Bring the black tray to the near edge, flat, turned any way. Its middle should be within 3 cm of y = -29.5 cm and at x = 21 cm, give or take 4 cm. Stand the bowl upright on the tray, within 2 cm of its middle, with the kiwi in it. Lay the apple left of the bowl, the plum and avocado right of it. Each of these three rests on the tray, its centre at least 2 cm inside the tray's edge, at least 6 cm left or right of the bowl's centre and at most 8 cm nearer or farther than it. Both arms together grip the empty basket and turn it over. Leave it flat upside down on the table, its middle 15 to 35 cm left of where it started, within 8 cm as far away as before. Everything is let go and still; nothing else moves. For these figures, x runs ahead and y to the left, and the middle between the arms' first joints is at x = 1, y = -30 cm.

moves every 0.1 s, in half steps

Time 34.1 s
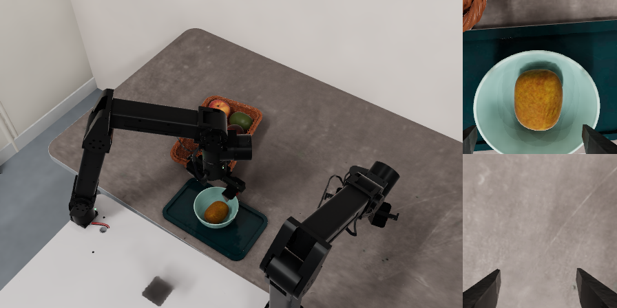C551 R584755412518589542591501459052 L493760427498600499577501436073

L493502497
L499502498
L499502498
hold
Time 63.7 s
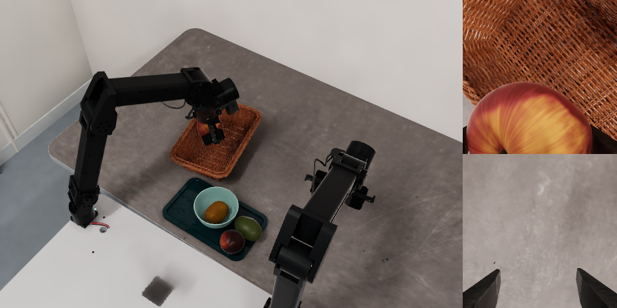C551 R570756425504592539592512462052 L485760488497590543533541415080

R452504540498500515500 L482502442501498497490
R438506549497498518500 L478498429
R458504531497500514500 L488498451
R460502530496500512500 L483500454499498498490
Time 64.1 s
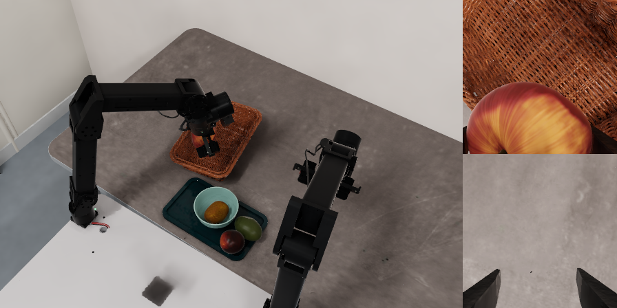C551 R561756433496592538591519463052 L482760477498590542534541415080

R452504540495500515500 L478502443
R438506549496498519500 L475500428499500498490
R459506529495500515500 L483500451
R460504530494500513500 L481500455
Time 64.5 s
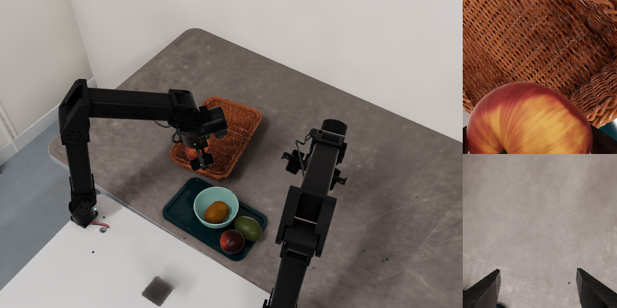C551 R553757441487592536589526464052 L478760467499591542534540415080

R452504540495498515500 L478500443501498497490
R438506549496496519500 L474500426
R459506529495498515500 L482500452
R462506526496500512500 L481500455
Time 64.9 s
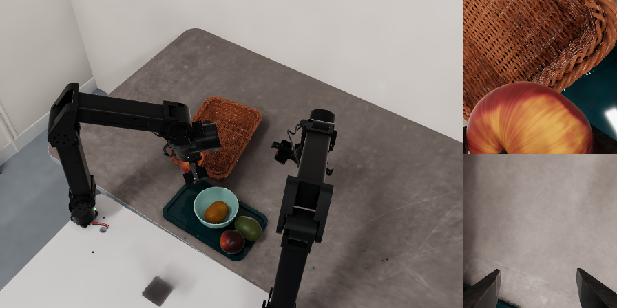C551 R545757448479591534588533465052 L475760456500591541534539414080

R456506535494500513500 L476500444499498498490
R441506545495498518500 L471500428
R459506526494498513500 L477502453
R465504523495500510500 L478512455
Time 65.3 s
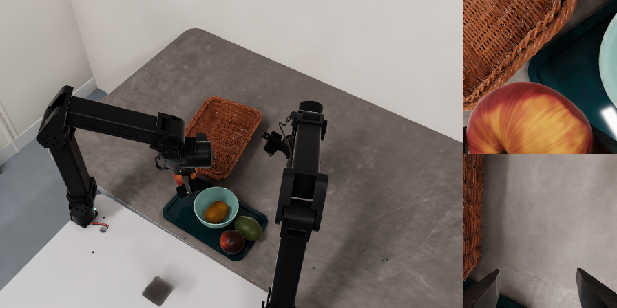C551 R536757456471590532585540465052 L471760445501591541534538414080

R462506529496500512500 L476520444
R457508530496498512500 L478518443
R459508529494498513500 L481534460499498498490
R460506530494498513500 L483554470
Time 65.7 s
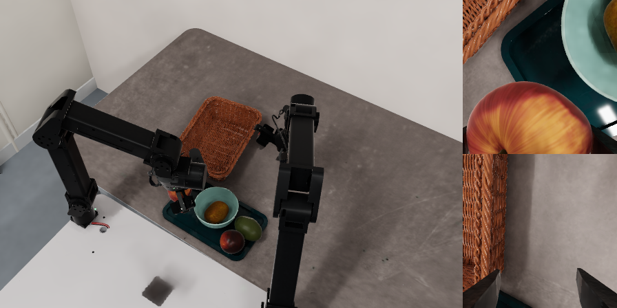C551 R529758463465588531582545465052 L467766435501591541535538414080

R461506527494498513500 L493562481
R465508523495498510500 L501560490
R473508517494498509500 L502550496
R476508515495500508500 L501544497
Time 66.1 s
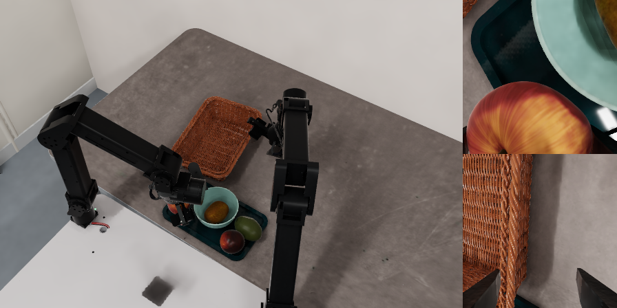C551 R524758468459586529580549466052 L467777434501591541535538414080

R479508511495500508500 L499526498
R480506510496500505500 L499512498
R484506508496498505500 L497506499500500500514
R484508505496498505500 L497506499500500500508
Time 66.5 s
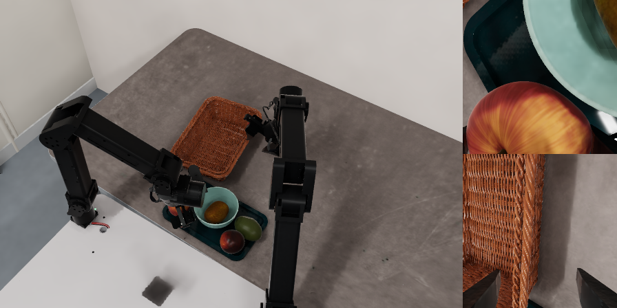C551 R521758470457585529578552465052 L467779434502591541536538415083

R488508503496500505500 L497506499500500500506
R488506503 L497502499
R489506505 L496486493
R487508506495498503500 L496472486
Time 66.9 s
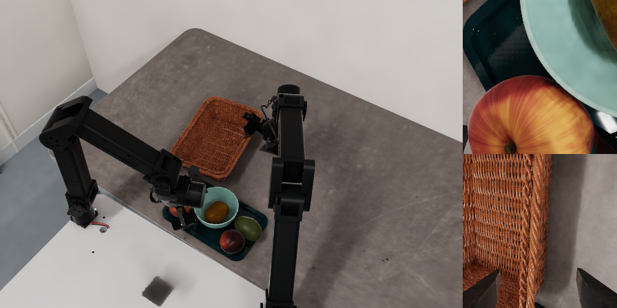C551 R519758472455585529578553465052 L467778433502591541536538415086

R488510503495498503500 L495452482
R490510499 L493446481
R491506501 L490452485
R494506502 L491462496
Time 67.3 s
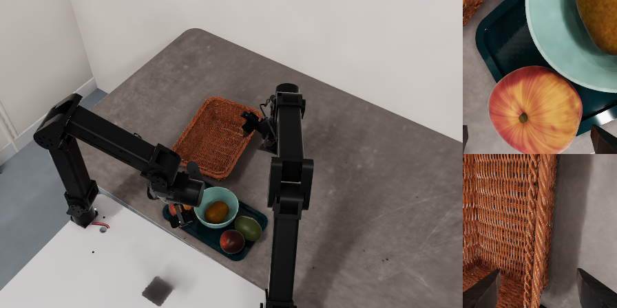C551 R518758473455585528577553465052 L467769430502591541536538414086

R494508499 L493466504
R495510496 L494470506
R496508498 L494476506
R496508498 L493482504
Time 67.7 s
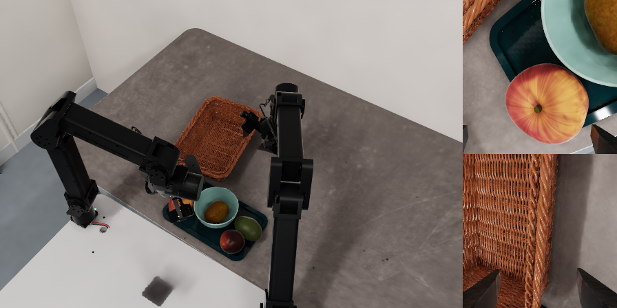C551 R518758473454585528577553465052 L466764430502591541536538415086

R498508497 L495482503
R498506497 L498482504
R499504498 L498482504
R499504498 L496484505
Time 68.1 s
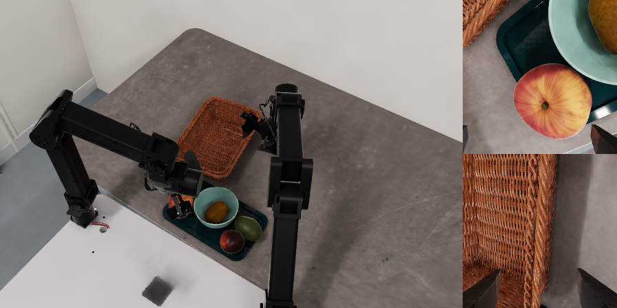C551 R518759472454585527577553465052 L466761431502591541537538415086

L497490502
L498496501
hold
hold
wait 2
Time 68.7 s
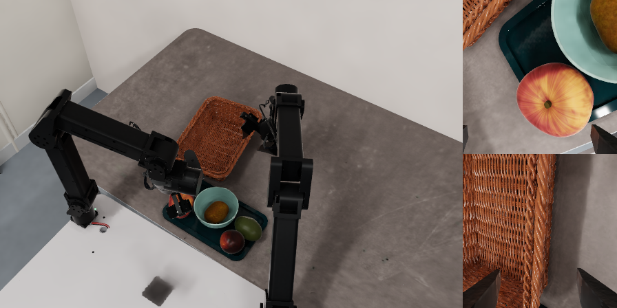C551 R518759472454585526577553465052 L466760431502591541536538415086

hold
L499498503498498501500
L503500508495494503500
L508504516489490505500
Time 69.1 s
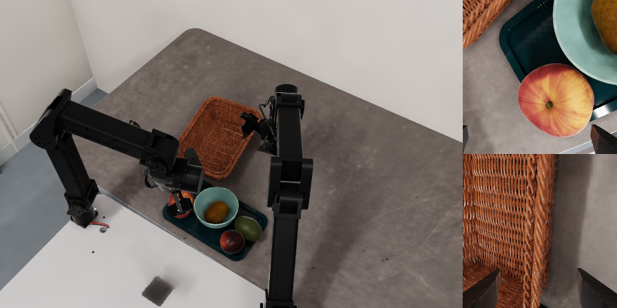C551 R518759472454585526577553465052 L466760432500592539538536415086

L512508526481486507500
L516510533475482509500
L519510540469478508500
L521510551465476505500
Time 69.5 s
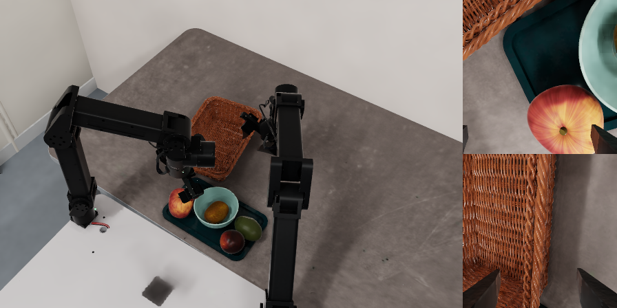C551 R518759472454585526577553465052 L470762439491597522549524416086

L521508560462474500500
L521508570459472495500
L520504580458472489500
L517502591459472484500
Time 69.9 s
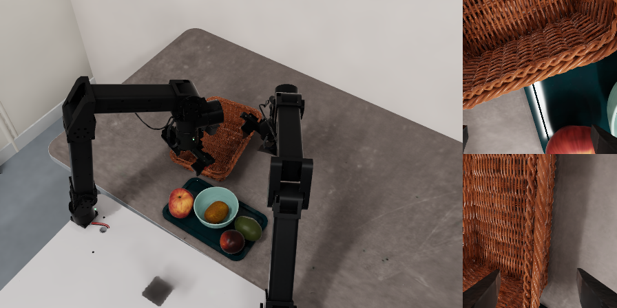C551 R518759472454585526577553465052 L474762455494600495567500426086

L511498600462472477500
L503496605466472472500
L495492608470472467500
L488490607474474467500
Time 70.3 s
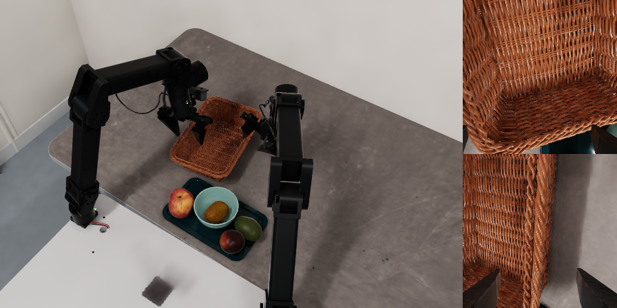C551 R518759472454585526577553465052 L474761477515596476579474445086

L481488604479476466500
L475488594484478467500
L472490582490480469500
L473490569493484474500
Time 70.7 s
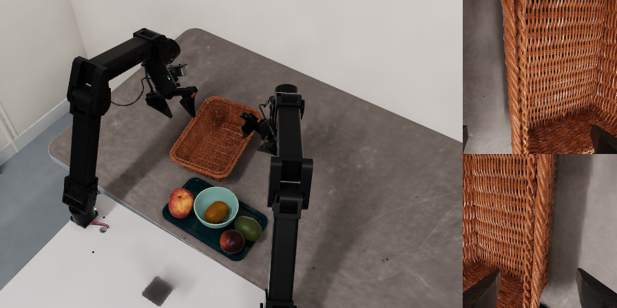C551 R518759472454585526577553465052 L468759496537589473580455462086

L481492552496490479500
L489496528498496485500
L500498507496500490500
L507500500497502495500
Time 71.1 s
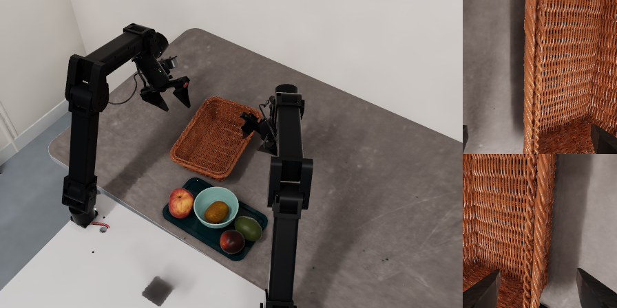C551 R518759472454585526577553465052 L465758501545586474579449465086

L506502498
L506502498
L503502498
L503502498
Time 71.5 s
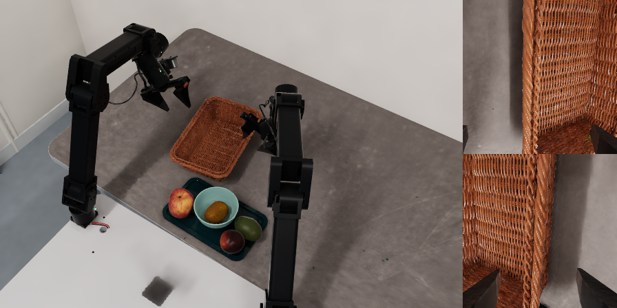C551 R518759472454585526577553465052 L466758501545585473578448465086

L503502498
hold
hold
hold
hold
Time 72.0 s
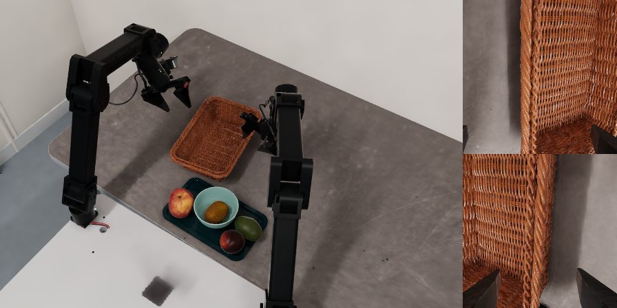C551 R518759472454585526577553465052 L466758501545585473578447465086

L514520496500500500482
L525542491500500500482
R490522506 L536556489502500499476
R480546513 L537560491502498499485
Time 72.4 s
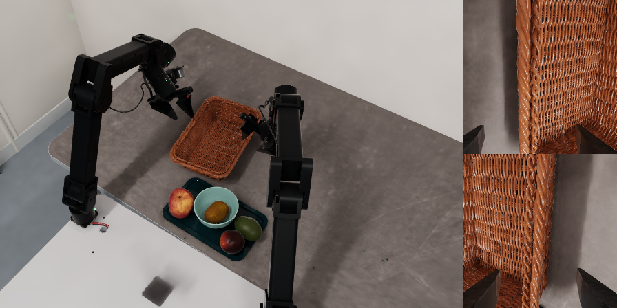C551 R517761473454585527577553465052 L470766498545585471577447465060

R471560518 L533554493502498499491
R472564523500502500500 L530546495
R485538517 L519524500
R490528514 L514520500
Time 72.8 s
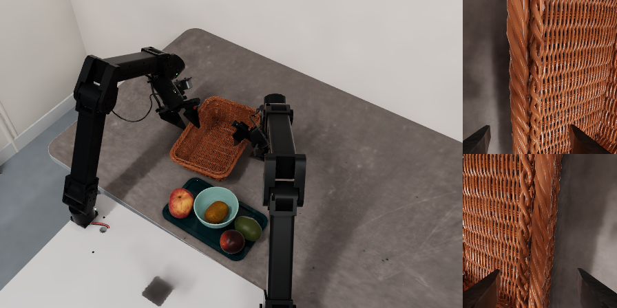C551 R512771475453584526577554466052 L475774496545585471577447464054

R490528514 L516524499
R490528511 L513522499
R495520503 L509512499
R501508502499504498460 L502502503503498501460
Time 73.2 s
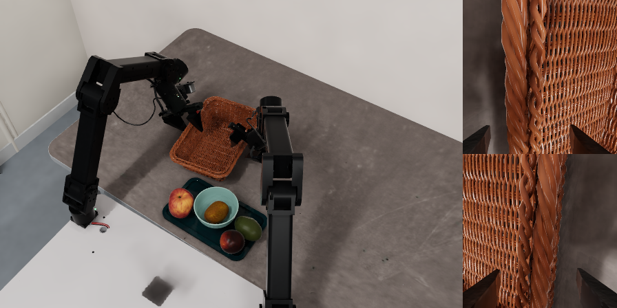C551 R510774477453584527577554466045 L477778495545584472577447465048

R504504502499504498460 L500500504501498502460
R504502502499502498462 L500498504501498502460
R504502502499502498481 L499498503501498502477
R504500502500502500492 L499500503501498502487
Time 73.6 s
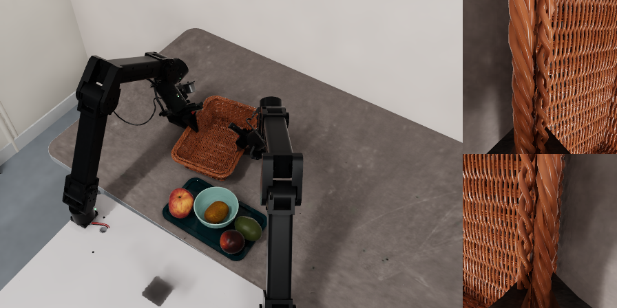C551 R510775477454585526577553465008 L477777496545585472577447465013

R504500502500502500492 L499500503501498502487
R504488502500502500492 L498488501501498502487
R501476502 L498476501
R501456502 L499456503
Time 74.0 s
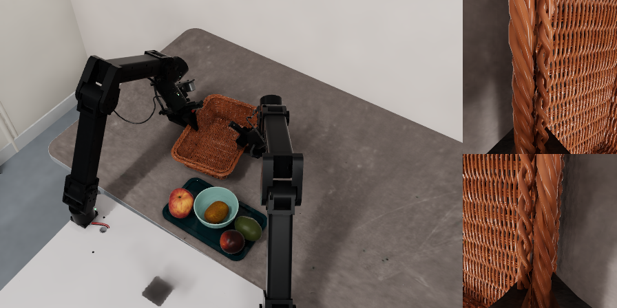C551 R510772477454585526577553465008 L477775496545585472577447465013

R502444499 L498444501
R501460497 L497462499
R500482496 L498484497
R501494497
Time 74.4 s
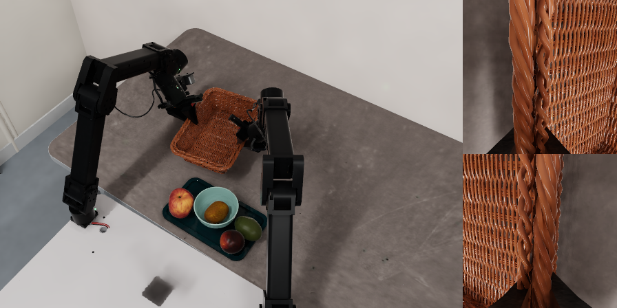C551 R510767477453584527577553465008 L477769496545585473578448465013

R501496497
R502496499
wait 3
R499476503513500494492 L498474504515500493490
R496454505526500488492 L494452506527500487490
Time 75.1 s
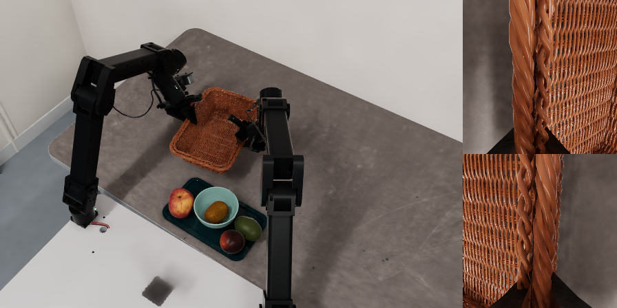C551 R509766476454584527577553465008 L477768495546585474577448464013

R497440514539498483492 L495436510537498484490
R497440518540498481492 L497436514540500481490
R497442518540498481492 L495438515540500481490
R496442517543498482492 L497436514540500481490
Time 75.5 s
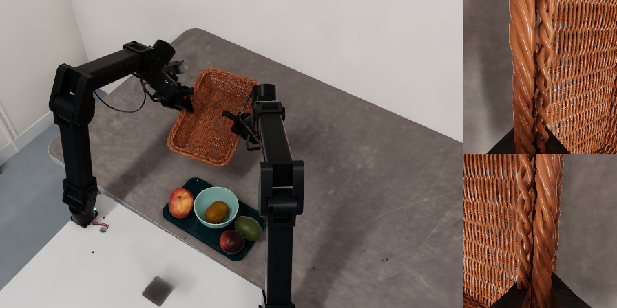C551 R508753477464579549584551480008 L476754496556583497571449452013

R496440519545498481492 L497436514543500482490
R497440521545498481492 L498436515543500482490
R497440521545498481492 L496436517543500482490
R497440521545498481492 L496434517545500481490
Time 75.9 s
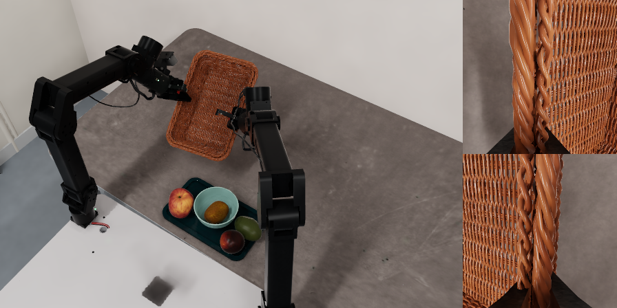C551 R507743479471568567589545493008 L474743498565574517567456440013

R497440521545498481492 L498434515545500481490
R497440521546498483492 L498432515546502483490
R496440519546500483492 L498434515546502483490
R496440519546498483492 L498432515546502483490
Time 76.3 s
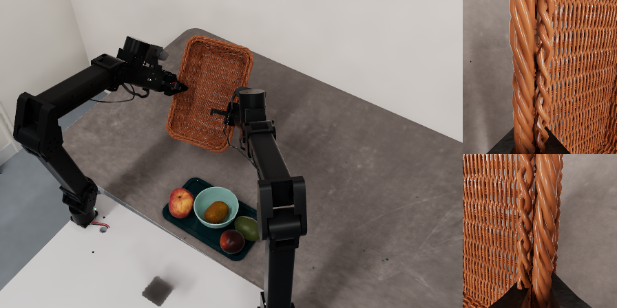C551 R506735481476554581593538502008 L473733500571563533563464431013

R496438519548498482492 L499432513547502484490
R496438519549498483492 L499430513549502483490
R495440518549498483492 L496432512549502483490
R494440516549498483492 L496432509550502485490
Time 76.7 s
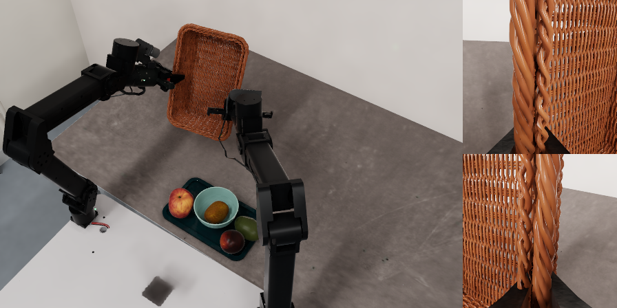C551 R505726484480530593596526512008 L472722502576543549561480423013

R494440516549498483492 L497430507548502486490
R494438516549498483492 L495430508550500485490
R492442514549498483492 L494434506548500486490
R492446514548498486492 L493438504549500488490
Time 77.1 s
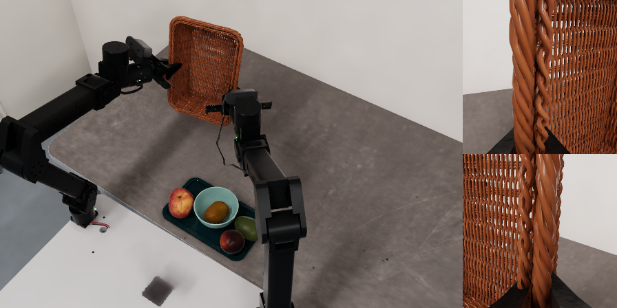C551 R504717487481505598597514519008 L471711503578522558560496420013

R491446513548498486492 L493438504549500488490
R490446511548498486492 L494438502549498488490
R490448511548496486492 L493440500550498489490
R490450511548496486492 L492442498550498489490
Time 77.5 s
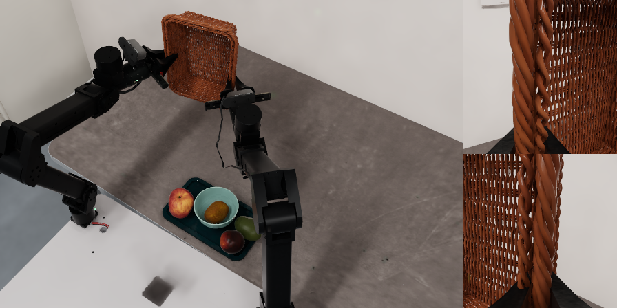C551 R503710490479480596598502522008 L469702504578500562562513422013

R489450509548496486492 L491442496550498489490
R488450508549496488492 L490442495550496489490
R488454508549494488492 L490446492548496491490
R488456508546494487492 L490450492548496491490
